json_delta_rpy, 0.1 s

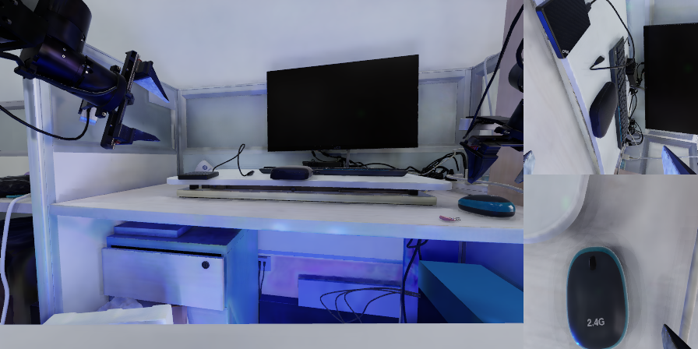R 407 -463 72, 50 1 -87, 0 -100 -1, 88. L 412 179 186, 85 -42 -31, 28 -14 95, 80. Camera -50 -18 112, 100 1 -7, 1 -100 -1

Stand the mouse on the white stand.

{"left": {"position": {"x": -1.1, "y": 3.2, "z": 0.1}, "rotation": {"roll": -0.1, "pitch": -0.1, "yaw": -0.6}, "grip": 0.92}}
